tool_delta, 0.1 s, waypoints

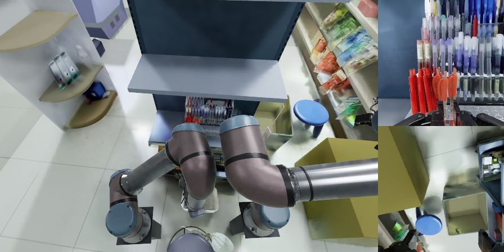R 668 566 374, 19 88 44, -93 1 38, 87. L 25 899 570, 2 15 99, 100 4 -3, 16. Camera 998, -2 82 57, 100 2 0

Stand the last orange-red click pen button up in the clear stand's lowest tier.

R500500500500500500501 L513533474491492500499
